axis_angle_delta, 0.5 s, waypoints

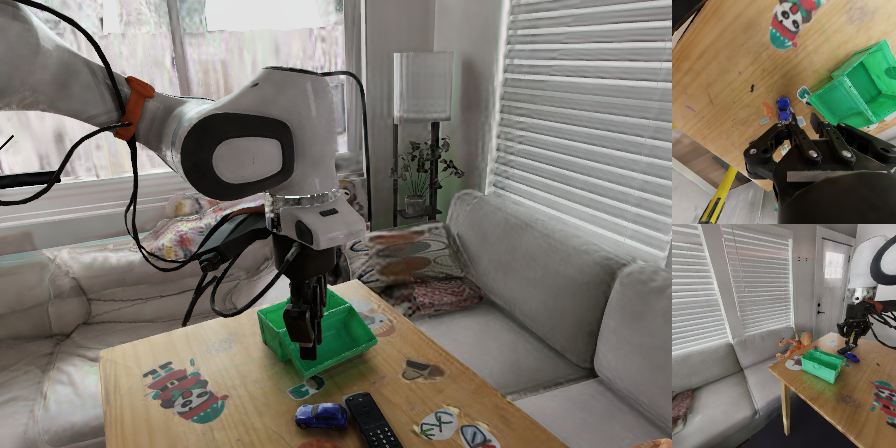R 544 -17 98, 1 0 -100, 65 76 0, 31. Camera 322 -491 467, 46 81 -36, 87 -50 -3

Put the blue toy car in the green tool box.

position: -1.1 -3.7 -4.3; rotation: 0.02 0.30 0.95 2.6; gripper: 5.8
